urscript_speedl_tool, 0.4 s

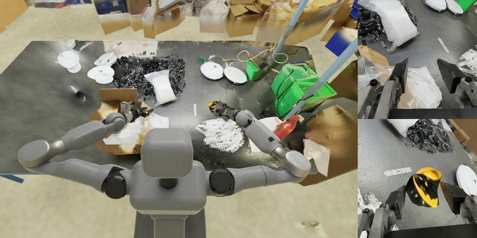R 260 1089 776, -46 56 69, 34 -60 72, 58. L -163 1018 697, 48 56 68, 88 -24 -42, 46. Camera 1252, 2 85 52, 100 -2 0

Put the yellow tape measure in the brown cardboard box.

speedl(in_tool([0.258, -0.097, 0.083, -0.14, 0.46, -0.06]), a=5) # right
rq_move(169) # right
speedl(in_tool([0.011, 0.147, 0.131, -0.41, -0.10, -0.16]), a=5) # left
rq_move(86) # left
